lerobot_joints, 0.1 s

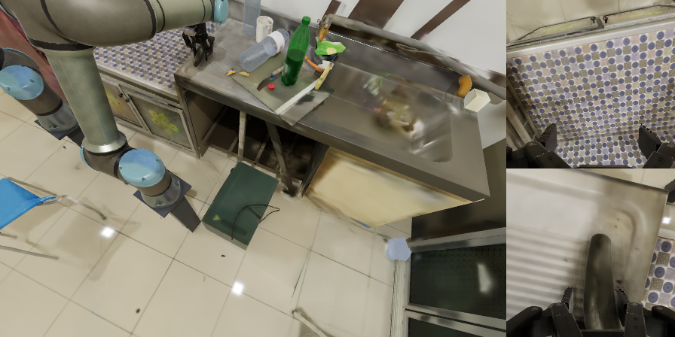R joints 100 -72 90 -108 -90 -11, 571 -65 826, 0 0 -100, -37 93 0, 50. L joints 73 -126 113 -104 -83 -14, 377 361 1048, 45 -1 -89, 2 100 0, 88. Camera -84 -713 1447, 43 18 -89, 54 -84 9
{"right_j1.pos": 100.4, "right_j2.pos": -71.7, "right_j3.pos": 89.9, "right_j4.pos": -108.5, "right_j5.pos": -90.3, "right_j6.pos": -10.6, "right_grip.pos": 57, "left_j1.pos": 72.8, "left_j2.pos": -125.5, "left_j3.pos": 113.0, "left_j4.pos": -104.1, "left_j5.pos": -83.3, "left_j6.pos": -13.8, "left_grip.pos": 100}

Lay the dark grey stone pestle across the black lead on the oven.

{"right_j1.pos": 99.7, "right_j2.pos": -75.7, "right_j3.pos": 89.8, "right_j4.pos": -105.3, "right_j5.pos": -90.3, "right_j6.pos": -12.7, "right_grip.pos": 11, "left_j1.pos": 72.8, "left_j2.pos": -125.5, "left_j3.pos": 113.0, "left_j4.pos": -104.1, "left_j5.pos": -83.3, "left_j6.pos": -13.8, "left_grip.pos": 100}
